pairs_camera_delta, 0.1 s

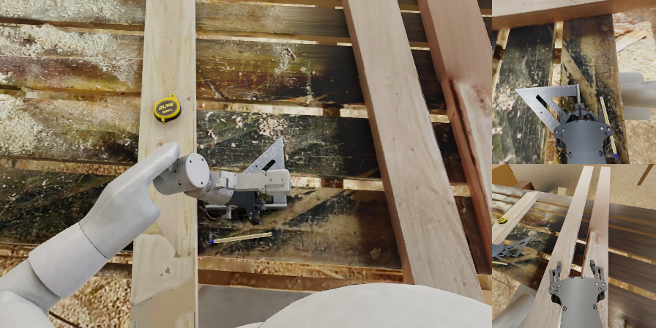R 501 8 614, -29 -50 82, 94 -30 14, 71. L 31 92 841, 56 28 78, 1 94 -35, 5. Camera 845, 0 -35 -94

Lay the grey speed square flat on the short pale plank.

L: position x=+0 y=-1 z=-6 rotation rx=+0.0 ry=+0.0 rz=+0.0 grip=-5
